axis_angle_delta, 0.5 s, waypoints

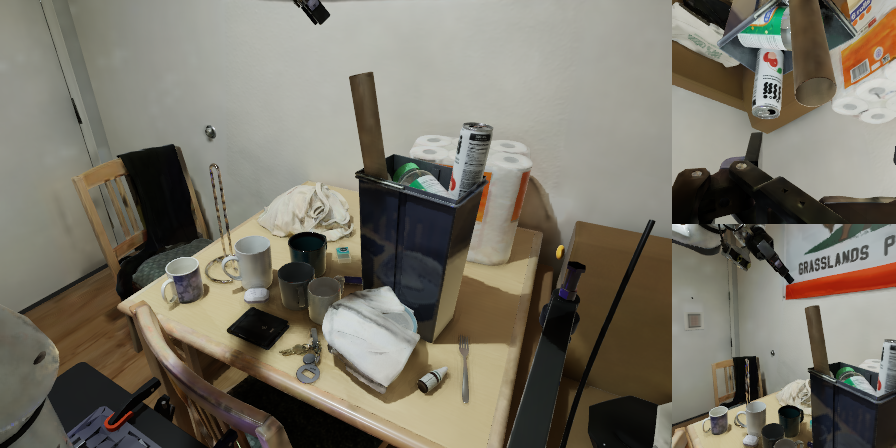R 596 -70 629, 38 -54 -75, 78 62 -5, 87. Camera -48 -471 664, 75 44 -49, 50 -86 0

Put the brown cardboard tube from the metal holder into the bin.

done
